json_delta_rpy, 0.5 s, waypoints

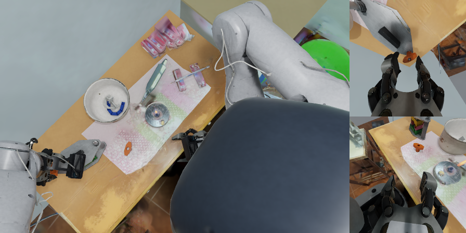R 236 -38 162, 58 69 -44, 76 -64 0, 68. L 502 234 232, 0 0 -100, -51 86 0, 40. Camera 198 25 1087, 12 -16 -98, -80 -59 0

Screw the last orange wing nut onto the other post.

{"right": {"position": {"x": 0.0, "y": -0.1, "z": -0.1}, "rotation": {"roll": 0.0, "pitch": 0.0, "yaw": -0.1}}, "left": {"position": {"x": -52.0, "y": -74.8, "z": 14.2}, "rotation": {"roll": -0.4, "pitch": 0.0, "yaw": 29.3}}}
